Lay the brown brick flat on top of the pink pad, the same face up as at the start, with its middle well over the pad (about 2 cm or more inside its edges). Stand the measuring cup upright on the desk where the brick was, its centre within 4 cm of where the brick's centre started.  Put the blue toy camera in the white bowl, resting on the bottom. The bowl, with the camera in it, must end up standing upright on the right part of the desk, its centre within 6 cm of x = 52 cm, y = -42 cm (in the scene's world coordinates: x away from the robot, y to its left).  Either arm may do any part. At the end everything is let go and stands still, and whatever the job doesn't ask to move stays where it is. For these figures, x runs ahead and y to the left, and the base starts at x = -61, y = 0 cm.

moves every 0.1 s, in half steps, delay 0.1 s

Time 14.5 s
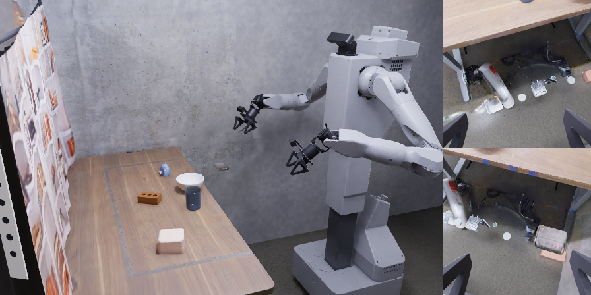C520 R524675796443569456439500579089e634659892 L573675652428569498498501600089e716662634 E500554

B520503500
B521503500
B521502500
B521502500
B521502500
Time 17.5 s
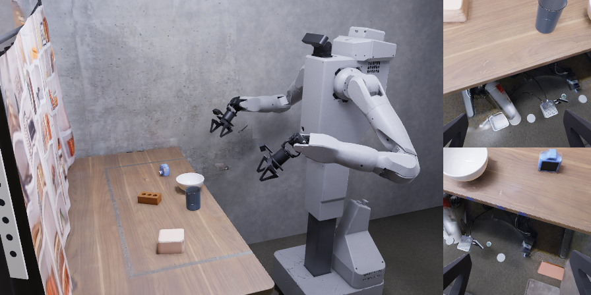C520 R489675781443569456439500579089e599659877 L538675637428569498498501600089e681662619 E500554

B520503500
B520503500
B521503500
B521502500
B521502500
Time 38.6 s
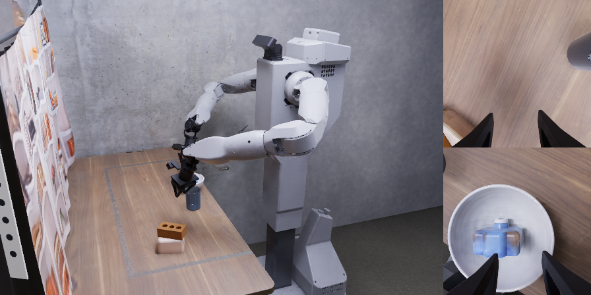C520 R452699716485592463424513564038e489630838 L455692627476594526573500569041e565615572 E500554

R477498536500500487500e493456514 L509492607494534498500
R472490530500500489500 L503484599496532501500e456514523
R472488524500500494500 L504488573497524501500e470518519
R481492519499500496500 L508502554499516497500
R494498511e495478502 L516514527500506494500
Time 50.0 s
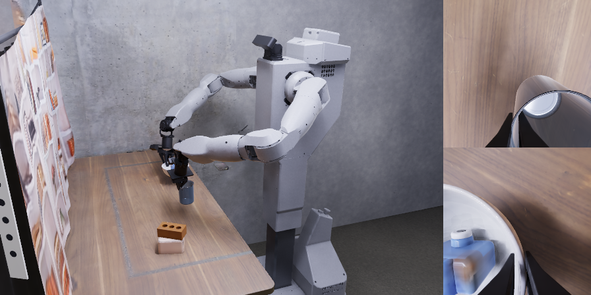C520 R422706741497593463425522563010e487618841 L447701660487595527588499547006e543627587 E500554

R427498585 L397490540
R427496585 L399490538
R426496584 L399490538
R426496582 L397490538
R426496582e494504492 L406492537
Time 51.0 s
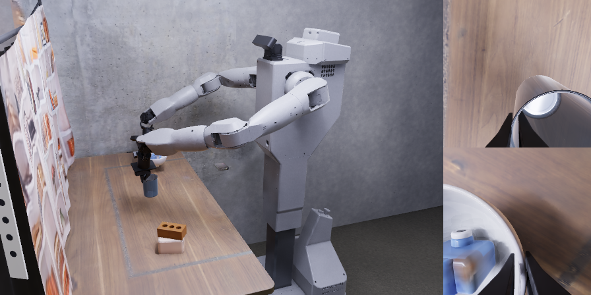C520 R389707781496593464426522564010e484617839 L404698673485595527589501547006e512626619 E500554

R476520515 L494532504
R496534501e497528484 L499528502
R506538496e502530488 L499522502
R510538495 L499518502
R511532504503500497524 L497510501499502502535
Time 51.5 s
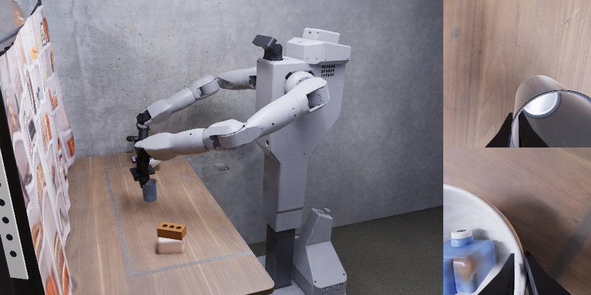C520 R384711783495593463426522564010e482621835 L404705673486595528588499547006e511629623 E500554

R505514504503500499524 L499502504499502502535e502510507
R497498501501500503519 L497498503499502502524e502508507
R500504506 L501502503500500500505
R505510510 L503502503
R506512508
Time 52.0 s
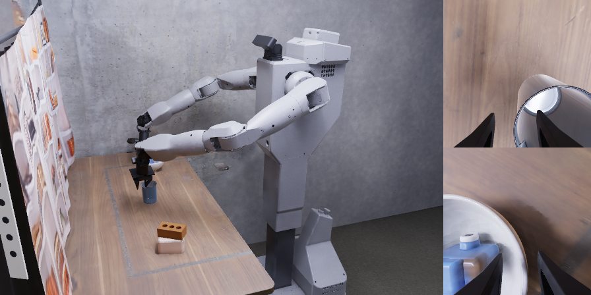C520 R384713782495592462426522563032e482622834 L403706673485595527589501546039e511631624 E500554

R502506507
R501504504
hold
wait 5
R503478510 L502476494
R503456516 L505456487
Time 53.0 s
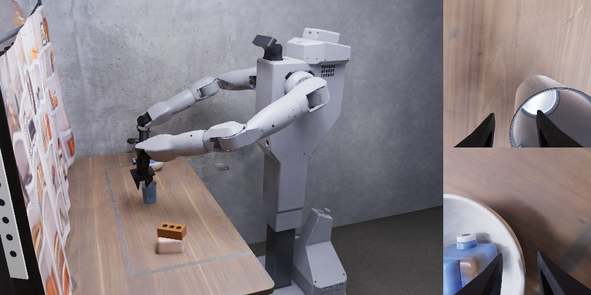C520 R384713783495593463426521563032e483621835 L404707673486595527589500546039e512630623 E500554

R503428529500500500506 L508426477500500500505
R497404537500502500506 L506406464499498502505
R494394540499502502540 L503392461499498502540
R498394535497500501540 L505394463499498502539
R500414523497500501540 L503416473499498502533
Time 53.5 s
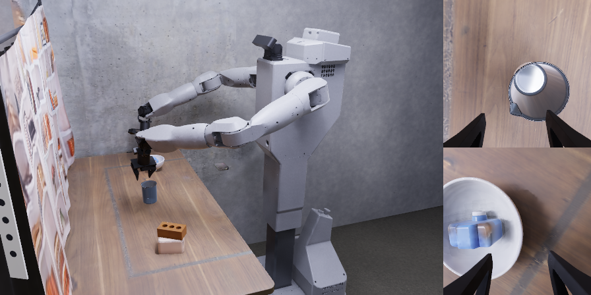C520 R386698790496593464426522563060e486615841 L407690669486595527589500546066e514623615 E500554

R499432515499500502520 L503436484500500500514
R500462506499500502508 L501466490500500500505
R501482498 L501484496
R501494498 L503498497
R501494496
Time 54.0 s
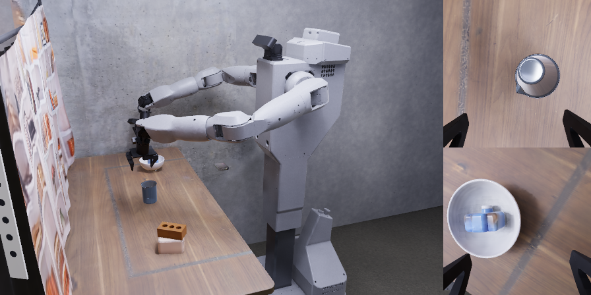C520 R385687793494593463426521564089e488610845 L406679667485595528589501545088e514617611 E500554

R501494496
R501494496
R501496496
hold
hold
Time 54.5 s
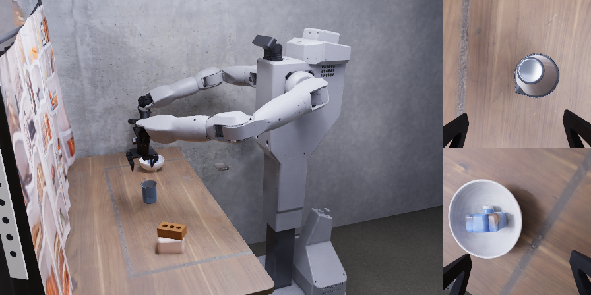C520 R385686792495593463425521563089e488610845 L407679667485595528589501545088e514617611 E500554

hold
hold
hold
hold
hold
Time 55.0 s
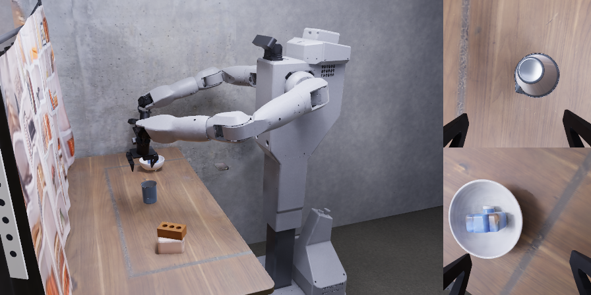C520 R385687792495593463425521563089e488610845 L407679666485595527589500546088e514617610 E500554

hold
hold
hold
hold
R499496502
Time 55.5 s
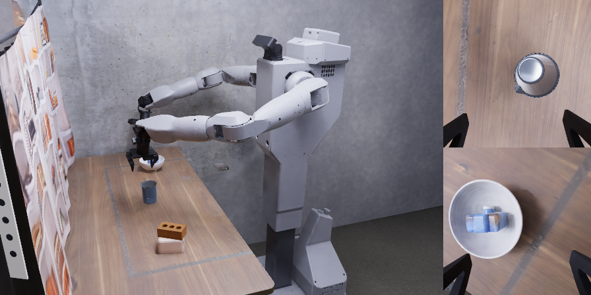C520 R385687792495593463425521563089e488610845 L407679666485595527589500546088e514617610 E500554

hold
R498496499
hold
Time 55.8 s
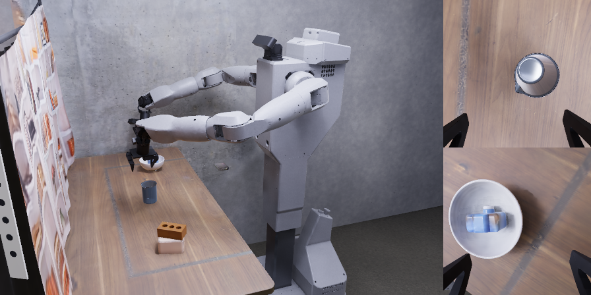C520 R385687792495593463425521563089e488610845 L407679667485595527589500546088e514617610 E500554

hold
hold
hold
hold
hold
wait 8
done
